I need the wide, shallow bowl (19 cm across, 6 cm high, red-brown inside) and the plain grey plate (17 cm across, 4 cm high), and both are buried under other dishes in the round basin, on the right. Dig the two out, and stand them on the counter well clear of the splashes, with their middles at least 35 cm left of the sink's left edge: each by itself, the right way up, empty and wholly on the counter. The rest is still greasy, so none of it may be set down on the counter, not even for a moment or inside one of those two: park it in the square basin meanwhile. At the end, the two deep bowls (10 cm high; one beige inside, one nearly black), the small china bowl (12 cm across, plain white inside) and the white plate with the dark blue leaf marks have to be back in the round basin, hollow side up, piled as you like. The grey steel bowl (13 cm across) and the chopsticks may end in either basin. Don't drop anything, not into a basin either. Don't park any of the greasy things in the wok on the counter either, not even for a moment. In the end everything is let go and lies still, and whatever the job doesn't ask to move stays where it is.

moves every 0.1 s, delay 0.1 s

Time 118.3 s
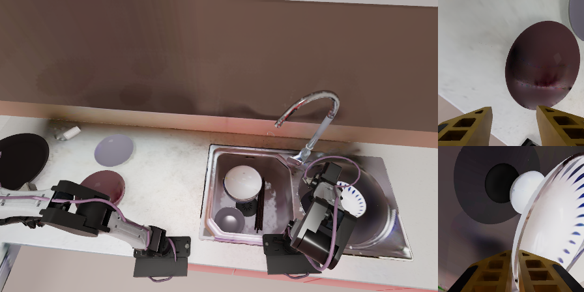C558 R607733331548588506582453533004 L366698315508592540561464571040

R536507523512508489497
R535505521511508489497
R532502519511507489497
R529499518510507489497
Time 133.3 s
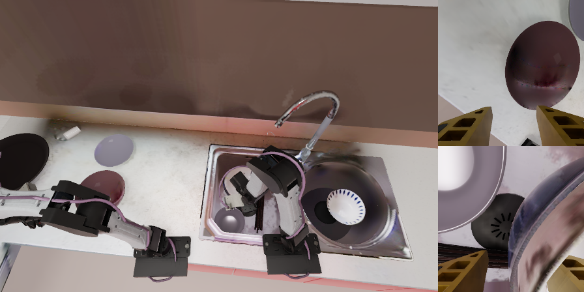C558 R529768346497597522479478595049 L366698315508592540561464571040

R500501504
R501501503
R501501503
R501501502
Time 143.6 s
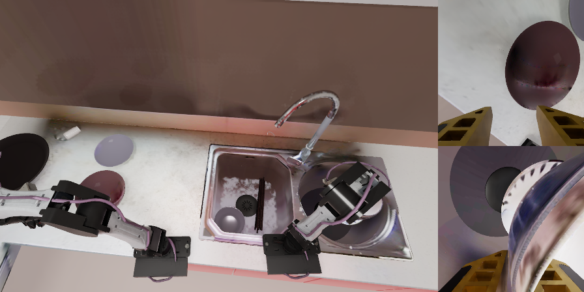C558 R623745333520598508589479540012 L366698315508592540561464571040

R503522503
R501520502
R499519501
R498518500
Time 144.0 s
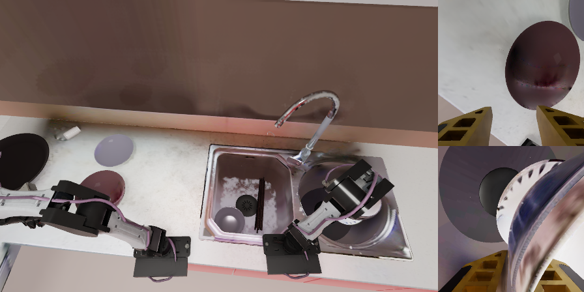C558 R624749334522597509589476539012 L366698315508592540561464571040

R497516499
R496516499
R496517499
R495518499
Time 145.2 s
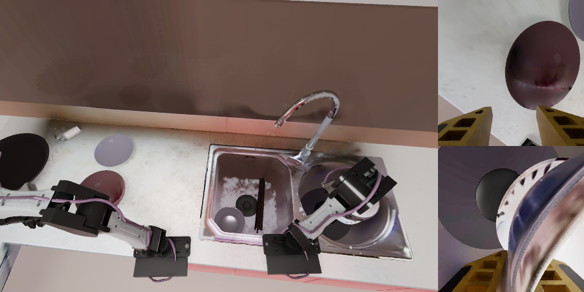C558 R625754335523597510589475539012 L366698315508592540561464571040

R493506497499500503490
R493505496498500503490
R492504496498500503490
R492504496498500503490
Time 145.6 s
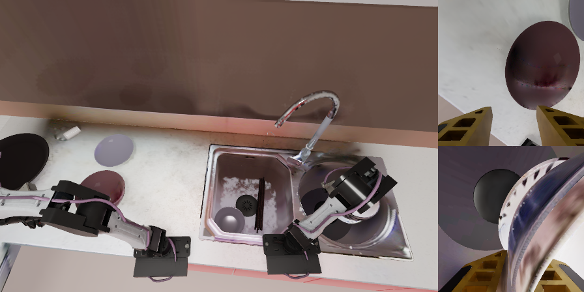C558 R626755335523597511589474539012 L366698315508592540561464571040

R493504496498500503490
R493504495498501503490
R493504495498501503490
R493504495498500503490
R494504496498500503490
R493504496498500503529
R493503496498500503529
R494503495498500503522
R493503495498500503500
R493503496498500503500
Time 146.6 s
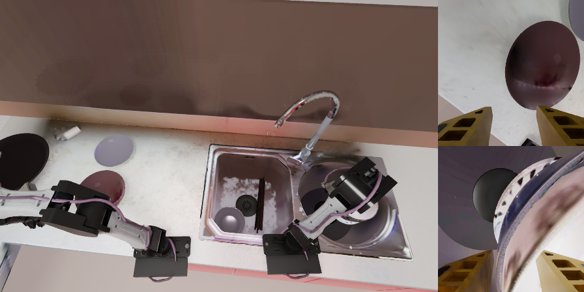C558 R626755335524597510589474538039 L366698315508592540561464571040

R494503497499500503500
R495502497
R496502498
R495492498
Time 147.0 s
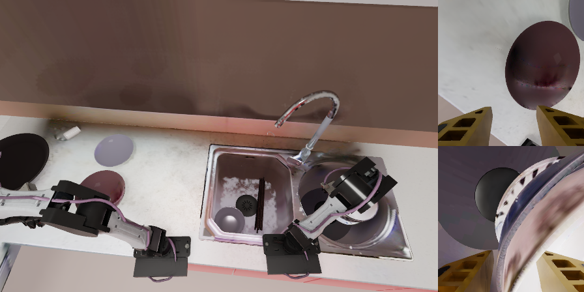C558 R625755335523597510589475539039 L366698315508592540561464571040

R494483498
R491467497
R492453498
R492443498
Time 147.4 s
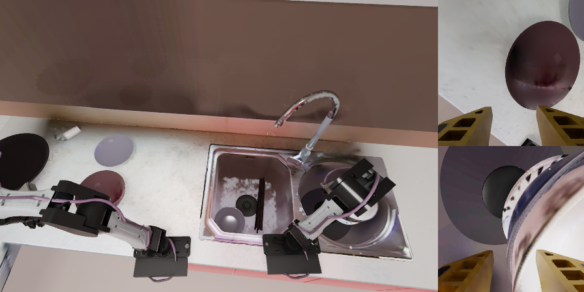C558 R623750333521597509589477539039 L366698315508592540561464571040

R490439497
R494437499
R496437500
R495458499
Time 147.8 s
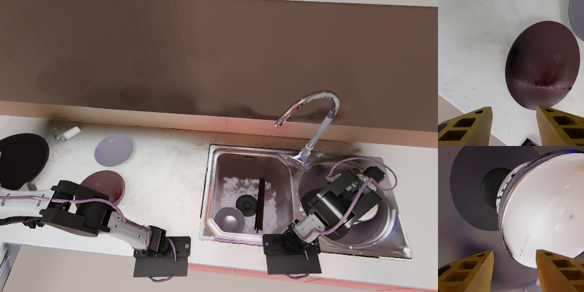C558 R623732333524597511589474538039 L366698315508592540561464571040

R493478498498499503500
R492492497498499503500
R496494500
R501492503
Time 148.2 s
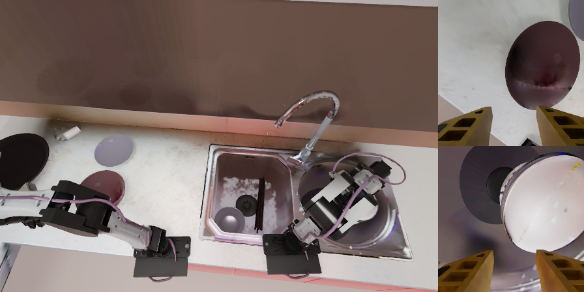C558 R621726332520598508590478538039 L366698315508592540561464571040

R503492504
R504491505502500497500
R505492504502500497500
R504494503
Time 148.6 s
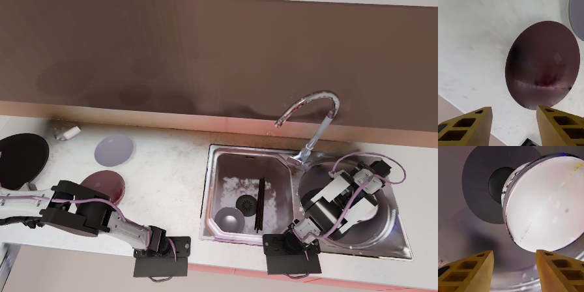C558 R621725332520598508590478539039 L366698315508592540561464571040

R502497501
hold
hold
hold
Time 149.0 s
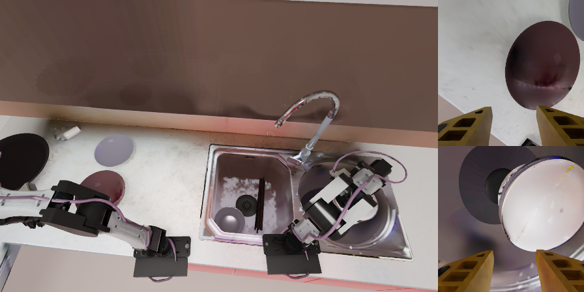C558 R622724333522597509589477538039 L366698315508592540561464571040

hold
hold
hold
hold
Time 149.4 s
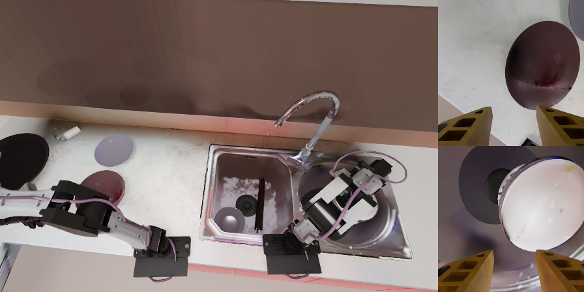C558 R622724333522597509589477538039 L366698315508592540561464571040

hold
hold
hold
hold
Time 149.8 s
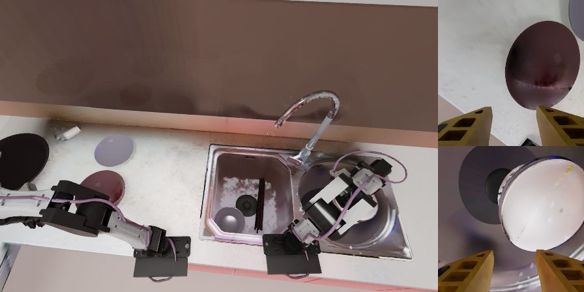C558 R622724333522597509589476538039 L366698315508592540561464571040

hold
hold
hold
hold
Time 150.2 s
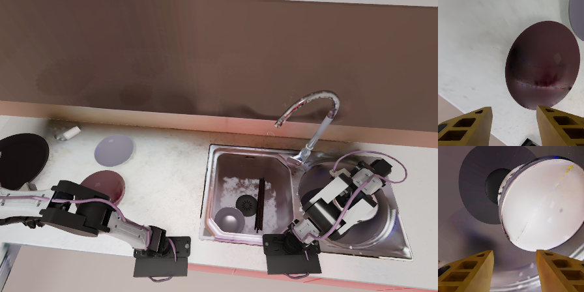C558 R622724333522597509589476538039 L366698315508592540561464571040

done
